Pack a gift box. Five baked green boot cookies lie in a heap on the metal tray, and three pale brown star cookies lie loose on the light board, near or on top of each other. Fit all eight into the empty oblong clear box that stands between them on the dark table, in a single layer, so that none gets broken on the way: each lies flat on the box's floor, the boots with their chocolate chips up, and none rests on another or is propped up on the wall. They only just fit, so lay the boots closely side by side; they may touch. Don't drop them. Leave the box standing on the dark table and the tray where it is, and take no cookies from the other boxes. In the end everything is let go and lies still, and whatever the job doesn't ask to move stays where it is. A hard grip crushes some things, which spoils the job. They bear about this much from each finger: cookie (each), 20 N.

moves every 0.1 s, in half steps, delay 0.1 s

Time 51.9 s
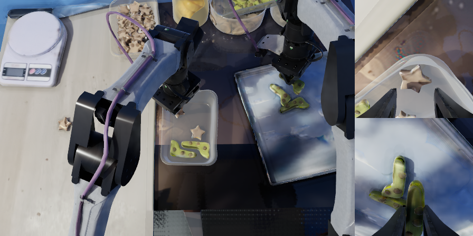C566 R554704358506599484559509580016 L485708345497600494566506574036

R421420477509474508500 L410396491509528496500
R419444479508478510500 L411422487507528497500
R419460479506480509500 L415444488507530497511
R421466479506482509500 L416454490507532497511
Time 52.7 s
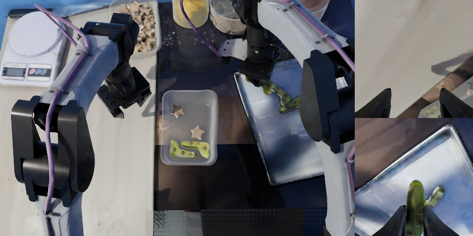C566 R532698353506599489538508592016 L457700339498600490580507559047

R413462486512482513500 L415450507517532497500
R413462488512484513500 L413452504517532497500
R412462490514484513500 L413452504517532497500
R409462493514484513500 L411452506516532499500
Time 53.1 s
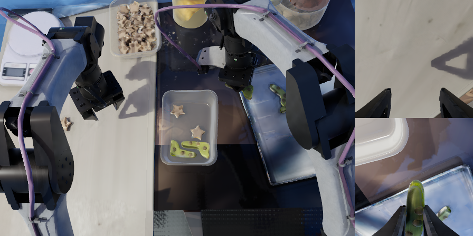C566 R520698350505600492528506596016 L443699337499600491587505550047

R409464495514484513500 L411452506516534499500
R411466496512484513500 L413452504516534499500
R435476497508490510500 L441452506516526501500
R444488492503490507500 L447452507516526501500
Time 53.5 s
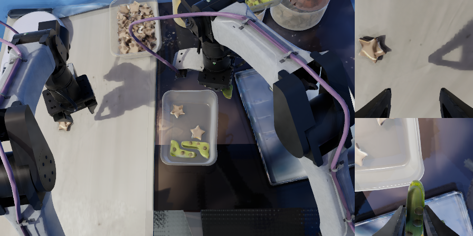C566 R508694349502600499518501598016 L429699336501600492591503540047

R451494492501488506500 L453454509516528501500
R449494491499488506500 L451454508516528501500
R455490489499488506500 L457454509516522501500
R464496488499488504500 L465462511516518503500
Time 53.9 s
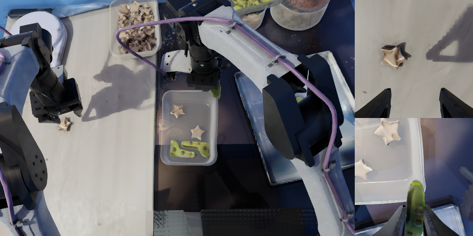C566 R501695349501600501513499599016 L422699334501600492595501531047

R474502486497490504500 L477470513516518503500
R478506487497490504500 L483474515516516503500
R478508489497490504500 L483478513514514503500
R479506492499492504500 L483472515514510503500
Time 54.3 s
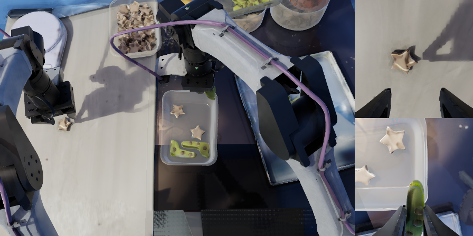C566 R499696349501600501509499600016 L420700334501600493597500524047

R482508490499494504500 L486476516514508503500
R484510490497496504500 L491480514514506503500
R488514489 L491486512512504502500
R488510489 L491480512512502502500
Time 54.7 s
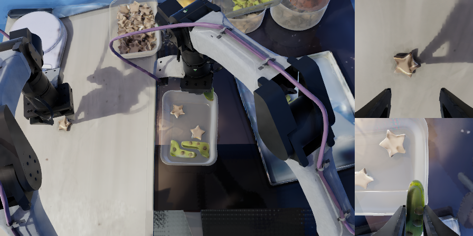C566 R498698349501600501507499600016 L419702334501600494598500522047

R488506489 L490474516512502502500
R488502489 L493472515512502502500
R488500489 L493472513512502502500
R488500489 L493472513512502502500
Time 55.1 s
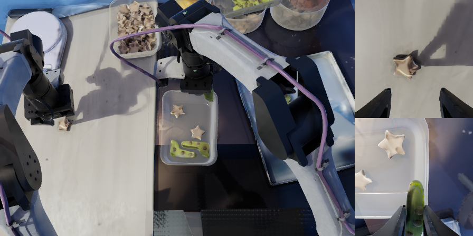C566 R498699349501600501507499600016 L419702334501600494598500521047

R488500489 L493472513510502502500
R490500490 L493472513510502502500
R492500490 L494472511510502502500
R495500495 L496474511508502502500
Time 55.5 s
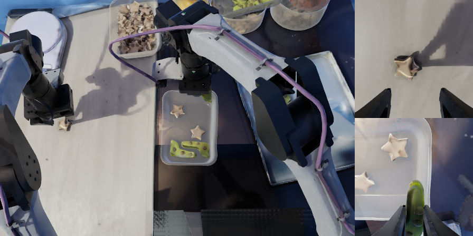C566 R497699348500600500506500600016 L418702334501600495598500521047

L498480510506500501500
L499492506
hold
hold
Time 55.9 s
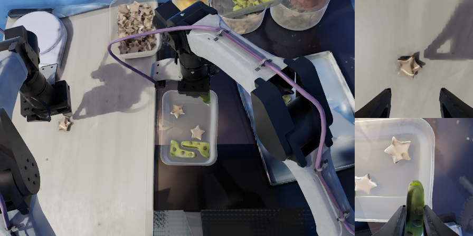C566 R496699348499600500505500600016 L418699336500600499598500520047

hold
R500516498 L498510502
R499532496500504500500 L496522499500502500500
R497552493500506500500 L494534499
R493556496502508500500 L495542497498506500500
R487550501505508503500 L496548491496506499500
R486534507507508504500 L498544489494506499500
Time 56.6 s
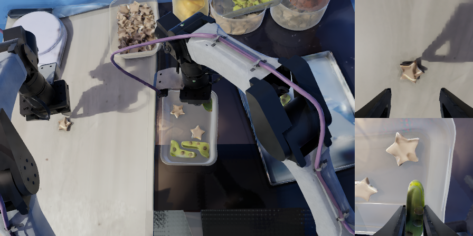C566 R497706345501600497506503600016 L417700337499600501598501519047

R488526510507508506500 L499550487494504499500
R489522512507506506500 L501554488494504499500
R494524509505506503500 L501558486492502498500
R494520507504506503500 L502552488492502498500
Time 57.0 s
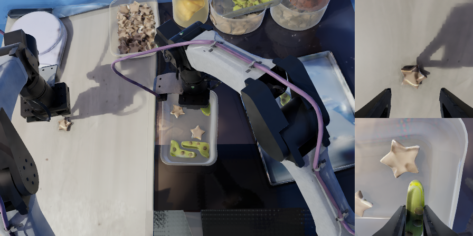C566 R496711345500600499507501600016 L416702337499600502598501518047

R494518507504506503500 L502552490492502498500
R494514507 L503556486490502498500
R497512505 L504558482488500498500
R497514504500504500500 L504558480488500498500
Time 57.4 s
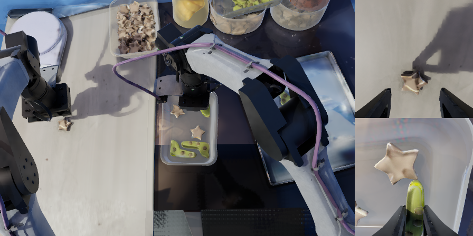C566 R496714346499600499507501600016 L416704338498600504599501517047

R500514502 L504554480488500498500
R500512502 L504550482490500498500
R497506504 L504546482490500498500
R497506504 L504544482488500498500
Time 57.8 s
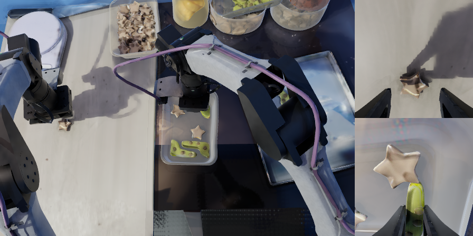C566 R496715345500600499507501600016 L416706337499600504599501517047

R499506504 L504542482488500498500
R499506504 L504542482488500498500
R497506504 L503534484490500498500
R499506504 L502520488
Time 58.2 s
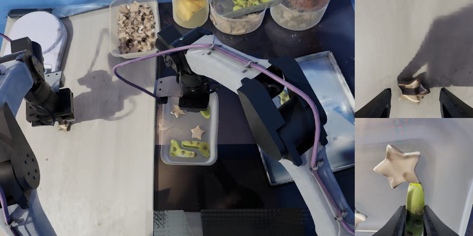C566 R496715345500600499508501600016 L416710336499600500599500517047

R499506504 L501506494
R498506502
R500506502
R500506500
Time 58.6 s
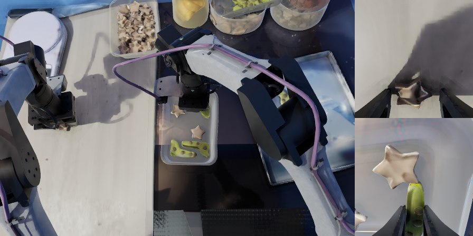C566 R496715345499600499509501600016 L416711335500600499599500517047

R500506500
R500504500
R500504500500500498506 L500498500500500500482
R500504500500500498506 L500498500500500500482
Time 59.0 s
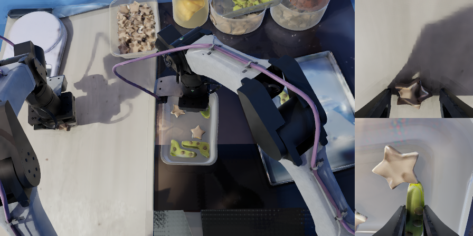C566 R496715346499600499510501600018 L416712335500600499599501517039

R502502500500500500505 L500498500500500500490
R502496498
R502496500
R502496498
R500472502 L499474506
R499448506 L498450510
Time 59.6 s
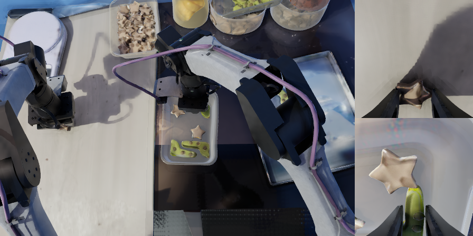C566 R496716346499600499510501600022 L416711335500600498599501517031

R500414508502502500500 L502418509502502500500
R505384503 L507394506
R529386498502512500500 L532394493502510500500
R550390496502520500500 L554394487502514500500
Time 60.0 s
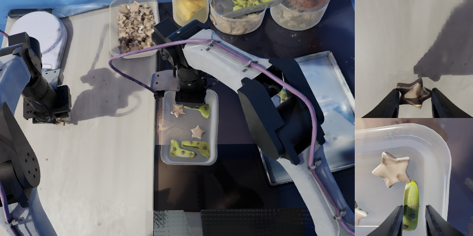C566 R494710347499600499510501599022 L416704336500600497599500517031

R544404495502518500500 L549418490504512501500
R557418502504518501500 L565446493504514499500
R562436505504518501500 L573466495504512499500
R569446504504518501500 L581474495504510499500
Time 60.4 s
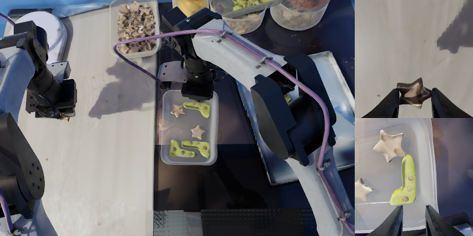C566 R500704347500600498519502598022 L424695334500600497600501510031

R571446511505520503509 L591476493504510499500
R568442518509520504509 L593476495506508499500
R565440520511518506506 L593476497506506499500
R565442522513518507500 L592476499508506500500
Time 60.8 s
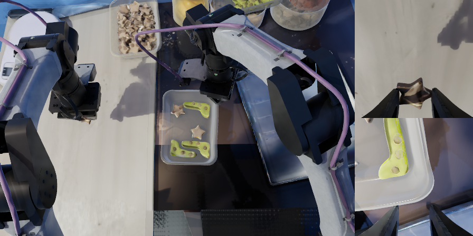C566 R513704348502600495530505595030 L440695332499600495600501500031

R565444520513518505500 L594476499508506500500
R565446520513518505500 L593478497509506498500
R565446520511518504500 L593476497509504498500
R567446520511518504500 L593478497509504498500
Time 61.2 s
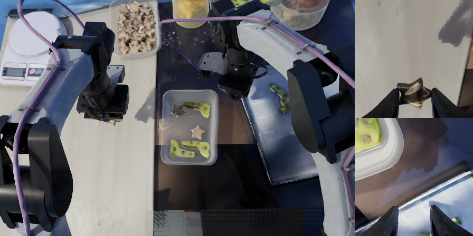C566 R523704350501600495539504592031 L453695331499600496600501494031

R567446520511518504500 L595476497507504497500
R568448518512518502500 L594478499507504497500
R566448518512516502500 L594476501507504497500
R564448518512516502500 L592480501507504497500
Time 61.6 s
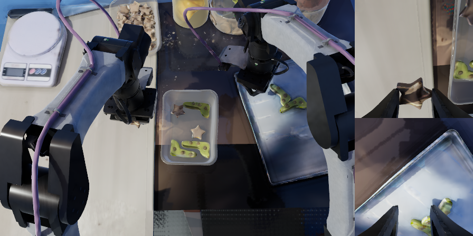C566 R533704352500600495548504587031 L468694329498600497599502487031

R544448513512510502500 L565486501
R541448511512512502500 L556496497500502498500
R537450510512512502500 L551500499498502500500
R539450510512512502500 L551500499498504500500
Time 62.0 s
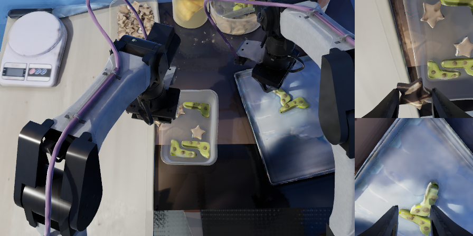C566 R542704354500600495555504583031 L479693329499600499598501483031

R533450509512512502500 L547498500
R527458508512512501500 L537506498500504498500
R517464506510510500500 L525512499
R513468507510508500500 L520516502500502498500
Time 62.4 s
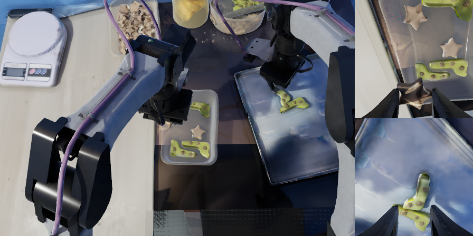C566 R546705355500600496560504580031 L484693328498600499598501479031

R512468509512508501500 L520520502
R511468506510506500500 L518520500
R511472504510504500500 L515522497
R511472506510502500500 L511522498
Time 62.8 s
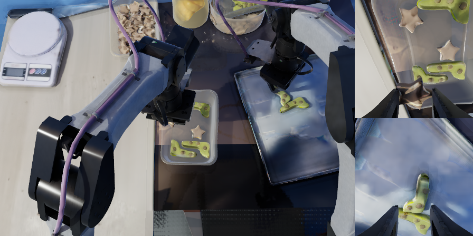C566 R546706355500600497562503578031 L486695329499600500598501478031

R509478506508502500500 L509526498
R509472506508502500500 L510520500
R509468508508502500500 L510516500
R509468504508502500500 L510510500
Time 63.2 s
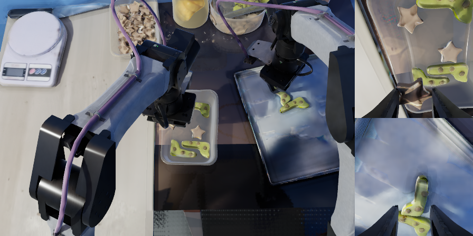C566 R546707355499600497563502578031 L486697329499600500598501478031

R510468502506502499500 L509508498
R510468502506502499500 L509508498
R509466504506502499500 L509508498
R507466504506500499500 L509508498
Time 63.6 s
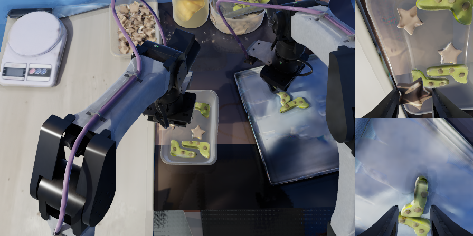C566 R546707355499600498563502578031 L486697329499600500598501478031

R505468503506500501500 L507506497
R502476500 L504502499
R500488498
R501500496
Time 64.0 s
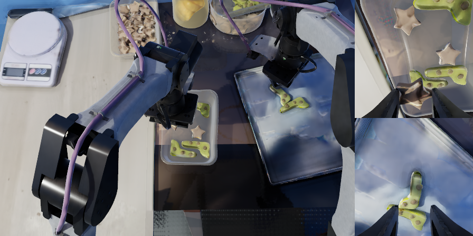C566 R547703356499600501563500577031 L487698329499600500598501479031

R500504498
hold
hold
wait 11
R502514502 L502518498500498500500
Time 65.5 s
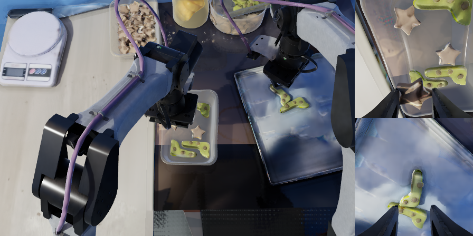C566 R547703356499600501563500578031 L487698329499600500598501479031

R502524502500502500500 L505536497500494500500
R504536503500506500500 L508556493500490500500
R504542503500506500500 L508564493500488500500
R504544499498508500500 L509560498502488500500
R502534498498506500500 L507540506504490499500
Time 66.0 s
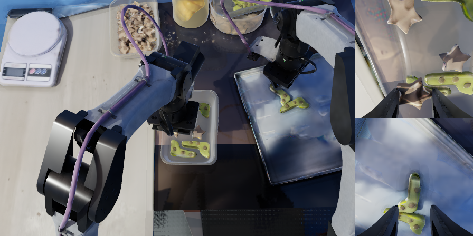C566 R548706357499600501564500577031 L487706327498600498598502482031

R502532498500506500500 L507532508504492499500
R501532496500506500500 L505526507504494499500
R501534494498506500500 L504528503
R501532496498506500500 L500526500
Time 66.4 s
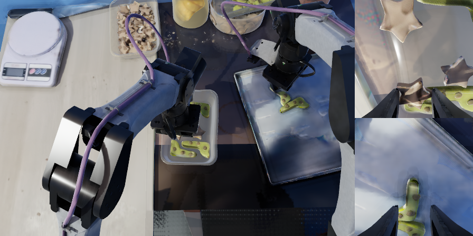C566 R548709357499600501564500577031 L488711327498600499599502486031

R501532496498506500500 L500522500
R501532494498506500500 L502518500
R501530494498506500500 L500516500
R502528492498506500500 L498516498
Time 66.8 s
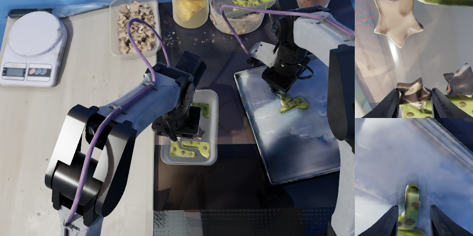C566 R548713357499600501564500577031 L488714328498600499599501486031

R501526494498506500500 L497516495498500502500
R501520494 L499514496
R501518494 L499510496
R502514492 L498506498
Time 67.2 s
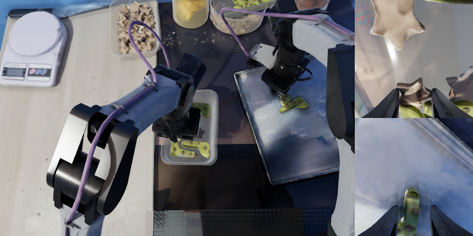C566 R548714357499600501564500576031 L488715327498600499599502486031

R502514492 L498506498
R502514492 L498506498
R502514492 L498506498
R502512492 L498506498
R501508494 L498506498
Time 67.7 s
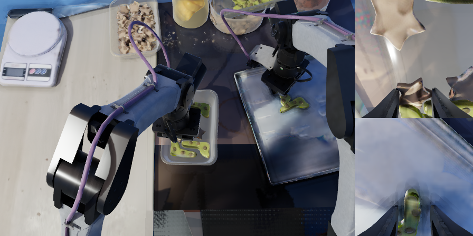C566 R548715357499600501565500576031 L488715327498600499599502486031

R500504498 L498506498
L500506498
L500506498
L500506498
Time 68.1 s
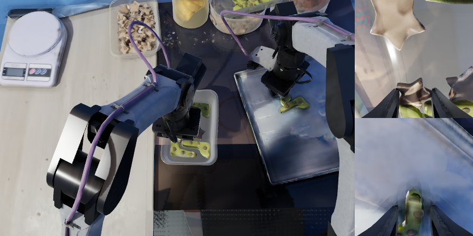C566 R548716357499600500566501575031 L488715327498600499599502486031

L500504498
R500500500500500500481 L498504498500500500506
R500500500500500500481 L498504498500500500506
R498500498500500500489
L501502496
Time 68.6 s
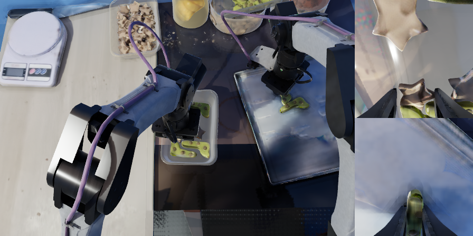C566 R548716357499600501566500575014 L487715327497600499599503486036

L501502496
L501502496
R500476502 L504478501
R499452506 L505454505500500498500
R493418503500496500500 L503422505
R489388504502494500500 L497390504
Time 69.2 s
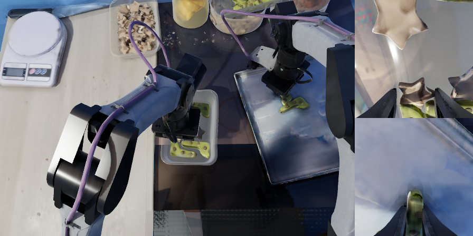C566 R548715356499600499567501575014 L488715327497600498599503486036

R461374490504486501500 L475370501
R436364476504478501500 L453356498507500497500
R413388467504474501500 L437362497507500495500
R405416464504476501500 L424378500509502496500
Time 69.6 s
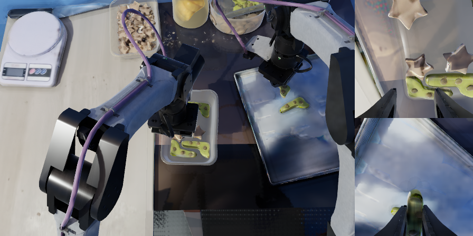C566 R543702356499600499562501578014 L485705326497600495599502487036

R414442463502480500500 L422398500507504497500
R446456476502488500500 L447422497507506497500
R444456484506490501500 L446428493507506497540
R433458486507488504500 L440428492507506497540
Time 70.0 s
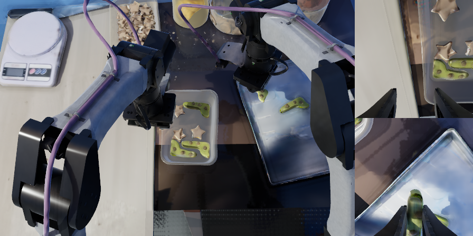C566 R530698350500600497552502585014 L475696327498600496599502488046

R420460481507486504500 L426424491507506497535
R406462478507482504500 L418430493509504498515
R405466476505484503500 L419442489509506498508
R411472477504486503500 L423452486506508499500
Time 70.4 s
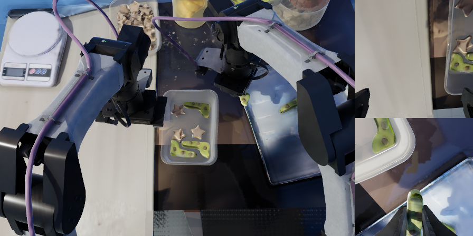C566 R517696346500600499545501589014 L465691326499600496599501489090

R413484476502484500500 L421456487506508499500
R419492475500484500500 L422456492508508500500
R430492475500486500500 L426456491508508500500
R454488486500490500500 L450454496511508498500
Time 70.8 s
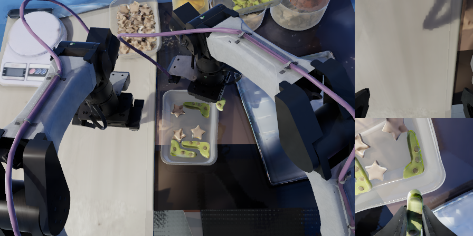C566 R503695342499600500536500593014 L453691324499600494599500490090

R473492494500494500500 L458454497512508501500
R482496498500494500500 L462456496512508501500
R484502497500494500500 L460456496512506501500
R482502496502492500500 L461456500512506501500
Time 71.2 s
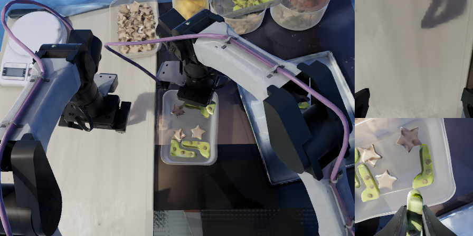C566 R499696340500600499533501594014 L446691323500600494599500488090

R480498498502492502500 L467456503512506501500
R482498500504492503500 L473456502512506501500
R485504501504494503500 L473456502512504501500
R487508503504494503500 L473456502512504501500
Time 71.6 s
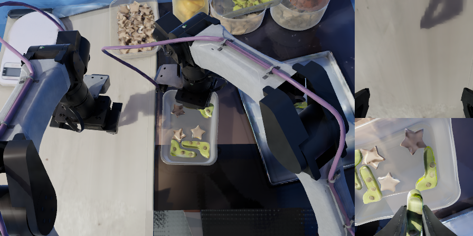C566 R498697340500600499532501595014 L443691323500600494599499487090

R490512500502494502500 L473456502512504501500
R490510500502494502500 L479456502512504501500
R490504500502494500500 L485456503512504501500
R490500500502494502500 L489456502512504501500
